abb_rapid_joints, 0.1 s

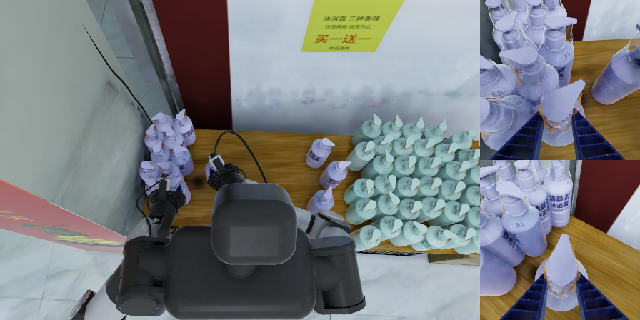R joints -32 -16 59 -96 6 53 -46, 400 92 187, 65 45 -61, 57 -82 0, 34. L joints 22 39 -22 -127 -12 39 47, 324 244 190, 78 -7 -62, -9 -100 0, 34. Camera -40 3 1474, 34 -1 -94, -1 -100 0
T_ROB_R: MoveAbsJ [-32.3,-16.2,58.9,-96.5,5.7,52.8,-46.0], vmax, fine, tool0;
T_ROB_R: g_MoveTo 34.1;
T_ROB_L: MoveAbsJ [21.8,38.5,-22.1,-126.9,-12.0,39.4,46.8], vmax, fine, tool0;
T_ROB_L: g_MoveTo 34.3;

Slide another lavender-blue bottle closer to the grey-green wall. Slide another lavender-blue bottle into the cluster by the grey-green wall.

T_ROB_R: MoveAbsJ [-33.0,-16.3,59.9,-95.5,5.9,52.6,-44.5], vmax, fine, tool0;
T_ROB_R: g_MoveTo 0.0;
T_ROB_L: MoveAbsJ [22.0,38.5,-22.1,-126.1,-12.2,38.8,46.6], vmax, fine, tool0;
T_ROB_L: g_MoveTo 0.0;
